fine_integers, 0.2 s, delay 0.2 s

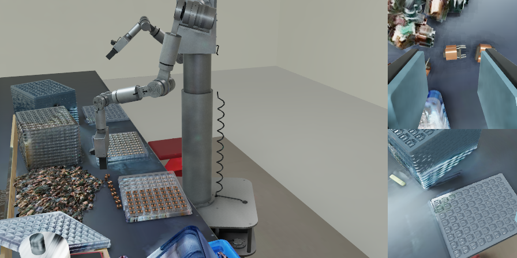R 528 -414 404, 72 -3 -69, -1 -100 3, 82. L 402 389 78, 0 1 -100, 12 -99 -1, 31. Base. Camera -65 2133 885, 4 -94 -34, -100 -4 0
52776,-41427,40403,28626,56,12196,8200,40241,38857,7812,-31302,-1910,-3,3072,0,0,0

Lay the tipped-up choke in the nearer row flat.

52776,-41418,40400,28626,55,12212,8200,40258,38860,6496,-31292,-1949,-8,3038,0,0,5
